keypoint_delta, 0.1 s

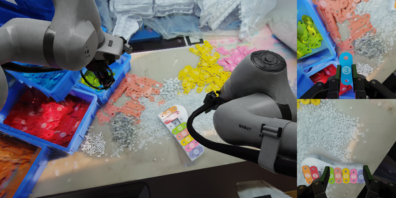R 243 658 244, -1 100 0, 55 0 -83, 70. L -157 589 352, 1 100 -5, 66 -4 -75, 25. Camera 790, 0 90 44, 100 0 0

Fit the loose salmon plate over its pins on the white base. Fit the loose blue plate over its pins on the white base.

R529487499506502494502499503 L544501481484502528516498491
